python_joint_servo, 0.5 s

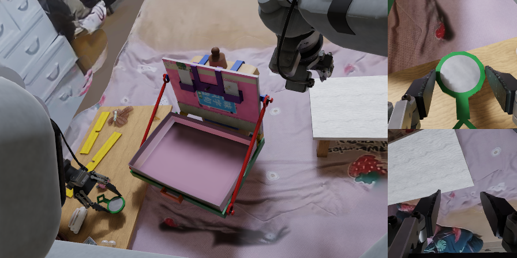R joints -101 -52 70 98 -2 17 -61, 582 -260 359, 48 -17 -86, 34 94 0, 48. L joints 143 19 -74 -83 -47 -30 67, 339 298 101, -17 -68 -71, -97 24 1, 55. Camera 1 -193 860, 61 29 -74, 19 -96 -22
right.servo_j([-1.763, -0.910, 1.221, 1.717, -0.032, 0.304, -1.060])
right.gripper.move(0.048)
left.servo_j([2.501, 0.332, -1.300, -1.447, -0.813, -0.526, 1.165])
left.gripper.move(0.055)

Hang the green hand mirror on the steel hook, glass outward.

left.servo_j([2.318, 0.296, -1.361, -1.683, -0.607, -0.434, 1.185])
left.gripper.move(0.014)
